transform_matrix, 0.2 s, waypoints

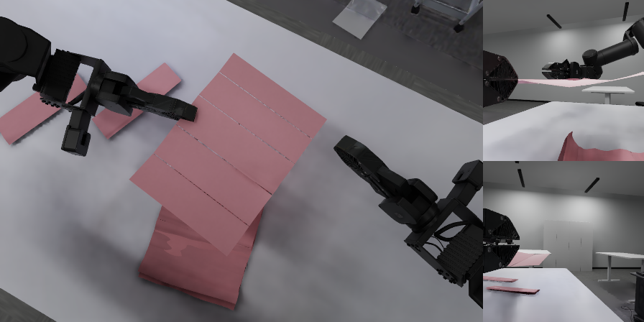R 460 -149 190, 28 96 -1, 0 -1 -100, 8. L 394 116 169, 21 -98 0, 0 0 -100, 1. Camera 270 -54 748, 15 8 -98, 47 -88 0
right matrix: 0.960 0.000 0.280 0.460 -0.280 -0.010 0.960 -0.149 0.003 -1.000 -0.010 0.190; gripper: 0.008
left matrix: -0.978 -0.001 0.210 0.394 -0.210 0.004 -0.978 0.116 0.000 -1.000 -0.004 0.169; gripper: 0.001

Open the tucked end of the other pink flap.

right matrix: 0.961 0.000 0.277 0.458 -0.277 -0.006 0.961 -0.147 0.002 -1.000 -0.005 0.192; gripper: 0.007
left matrix: -0.978 -0.001 0.209 0.393 -0.209 0.004 -0.978 0.116 0.000 -1.000 -0.004 0.169; gripper: 0.000
